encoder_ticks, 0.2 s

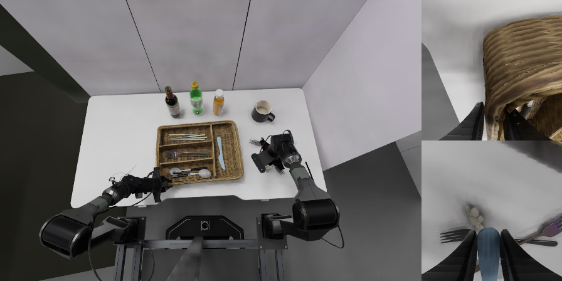R joints 5 90 -55 -3 61 -113, 262 -297 122, -2 -2 -100, 88 47 -3, 20. L joints -21 81 -19 -68 28 -52, 175 140 68, 15 -52 -84, 99 7 13, 17. Camera 29 -39 1012, 35 -1 -94, -2 -100 1
2104,3075,1423,2009,2743,768,20,1804,2965,1827,1278,2368,1462,17

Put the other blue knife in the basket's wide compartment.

2105,3069,1410,2023,2759,752,0,1804,2965,1827,1278,2368,1462,8
